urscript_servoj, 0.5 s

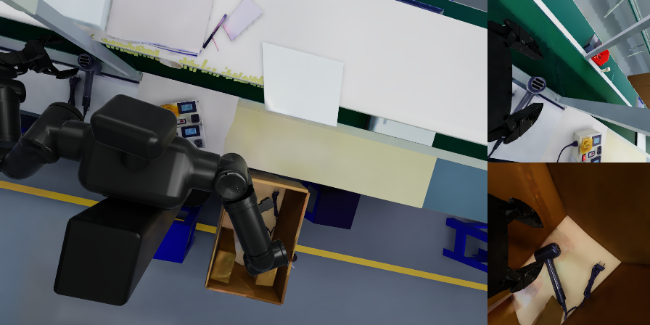R joints 71 -33 7 -88 -82 5 -3, -214 -356 -8, 4 10 -99, -73 -67 -10, 87. L joints 38 38 34 -94 0 -5 -64, 265 475 186, 45 -45 -77, -80 -59 -12, 105. Camera 103 -179 1401, -8 -10 -99, 24 -97 8
servoj([1.2471, -0.5738, 0.1205, -1.5388, -1.4269, 0.0792, -0.0600]) # right
rq_move(44) # right
servoj([0.6663, 0.6643, 0.5954, -1.6417, -0.0035, -0.0844, -1.1224]) # left
rq_move(0) # left

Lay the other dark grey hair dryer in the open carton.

servoj([1.5223, -0.5596, 0.0374, -1.7533, -1.3282, -0.0929, -0.0246]) # right
rq_move(43) # right
servoj([0.6339, 0.7412, 0.5299, -1.5633, -0.0841, -0.1908, -1.1141]) # left
